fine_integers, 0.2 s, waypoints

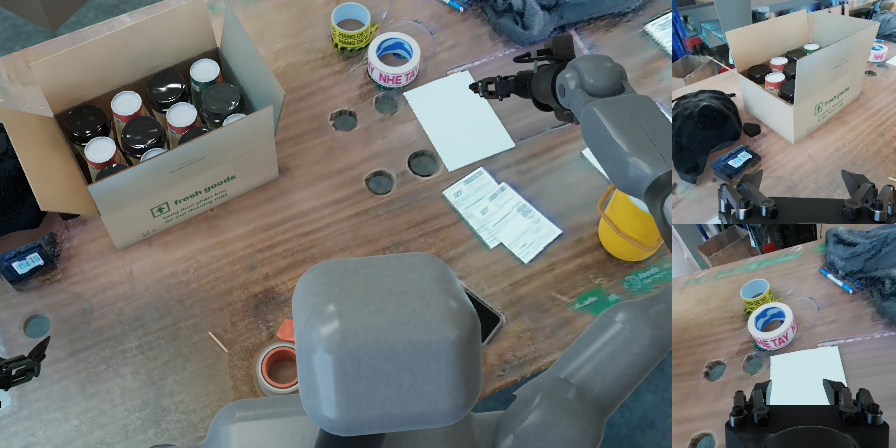R 732 -346 172, 60 33 -73, 27 -94 -21, 60. L 298 454 241, 76 -30 -58, -38 -93 -1, 89. Camera -215 30 1461, 47 -5 -88, -10 -99 0
73220,-34608,17161,-26639,-2689,-9725,5970,29759,45424,24089,26051,-5168,13477,8940

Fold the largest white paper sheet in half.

73098,-34802,17132,-26669,-2636,-9729,5992,29759,45424,24089,26051,-5168,13477,8940
